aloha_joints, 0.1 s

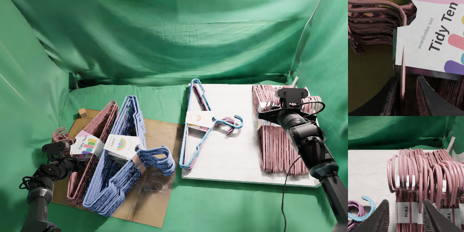R joints 6 85 -72 -18 31 19, 436 -284 267, 78 -7 -62, -8 -100 1, 33. L joints 32 81 -47 -25 25 43, 313 461 121, 60 14 -79, 21 -98 -1, 21. Camera 2 3 910, 54 8 -84, 3 -100 -8
[0.567, 1.417, -0.820, -0.444, 0.434, 0.751, 0.21, 0.110, 1.492, -1.264, -0.309, 0.535, 0.331, 0.33]

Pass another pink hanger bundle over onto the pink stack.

[0.575, 1.424, -0.820, -0.464, 0.433, 0.764, 0.40, 0.063, 1.587, -1.287, -0.250, 0.426, 0.271, 0.33]
